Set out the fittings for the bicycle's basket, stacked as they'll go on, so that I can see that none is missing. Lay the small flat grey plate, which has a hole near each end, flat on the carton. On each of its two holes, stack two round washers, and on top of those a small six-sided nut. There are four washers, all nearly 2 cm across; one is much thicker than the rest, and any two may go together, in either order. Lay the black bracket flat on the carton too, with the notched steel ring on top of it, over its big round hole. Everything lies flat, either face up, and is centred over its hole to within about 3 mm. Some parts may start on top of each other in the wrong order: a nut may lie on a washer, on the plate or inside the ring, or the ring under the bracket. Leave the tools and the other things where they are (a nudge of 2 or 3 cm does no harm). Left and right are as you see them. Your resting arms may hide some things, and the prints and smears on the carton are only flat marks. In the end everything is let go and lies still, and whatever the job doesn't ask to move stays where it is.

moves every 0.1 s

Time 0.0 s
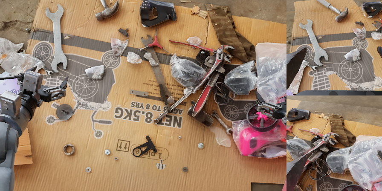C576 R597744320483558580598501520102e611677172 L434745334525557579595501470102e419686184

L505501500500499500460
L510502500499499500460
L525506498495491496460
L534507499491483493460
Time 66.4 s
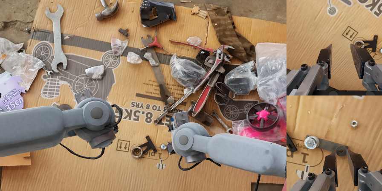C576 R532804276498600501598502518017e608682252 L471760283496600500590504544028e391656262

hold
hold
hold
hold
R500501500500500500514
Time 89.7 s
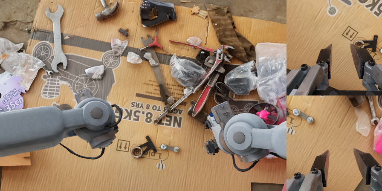C576 R557764275498600502592501540039e634639260 L471760283496600500590504544028e391656262

R506496499e503489501
R503499500e499492504
R500499500
hold
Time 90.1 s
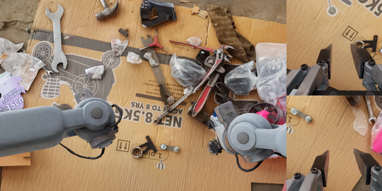C576 R558763275498600502592501540039e634637260 L471760283496600500590504544028e391656262

hold
hold
hold
hold
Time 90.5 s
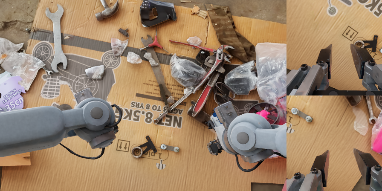C576 R558763275498600502592501540039e634637260 L471760283496600500590504544028e391656262

hold
hold
hold
hold
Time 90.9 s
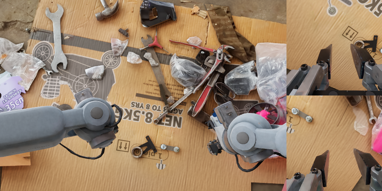C576 R558763275498600502592502540039e634637260 L471760283496600500590504544028e391656262

hold
hold
hold
hold
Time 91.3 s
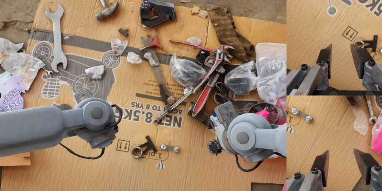C576 R558763275498600502592502540039e634637260 L471760283496600500590504544028e391656262

done
